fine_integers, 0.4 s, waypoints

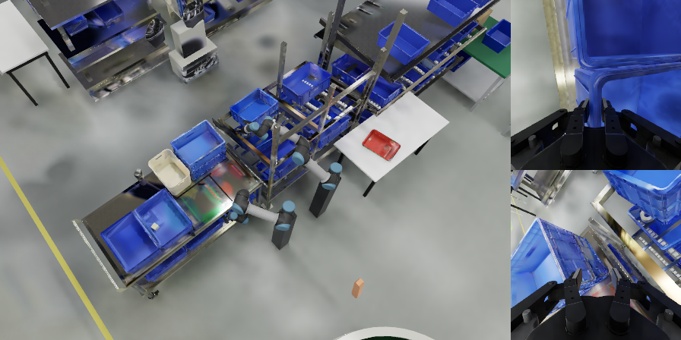R 798 206 924, 55 18 -82, -51 -70 -50, 47. L 449 665 217, 40 -3 -92, 91 -6 40, 17. Camera -705 1328 3835, 34 -30 -89, -65 -76 1
79786,20602,92403,-25063,9509,-6630,4695,44859,66516,21687,20511,19230,3999,1727

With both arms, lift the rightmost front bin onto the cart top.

79781,20589,92417,-25066,9508,-6618,4687,45063,66822,21966,20523,19190,4082,20
